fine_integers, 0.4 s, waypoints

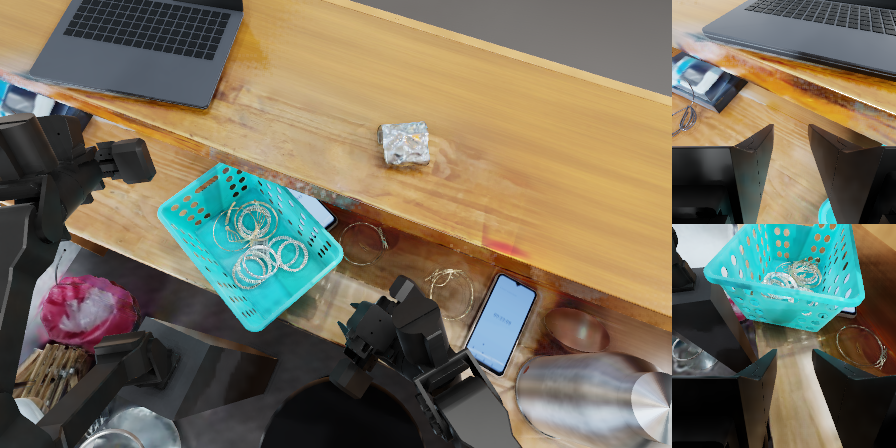R 201 13 116, 21 73 -65, 97 -25 4, 32. L 283 473 221, 69 39 -61, 50 -87 2, 31. Camera 115 3 779, 32 13 -94, 38 -93 0
20149,1300,11628,-19443,-15415,-9332,3160,28312,47306,22087,-25480,-6945,-12625,3139

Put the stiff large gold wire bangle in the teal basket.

30056,3813,4608,-20551,-13135,-10471,3213,28315,47308,22102,-25472,-6959,-12622,3176
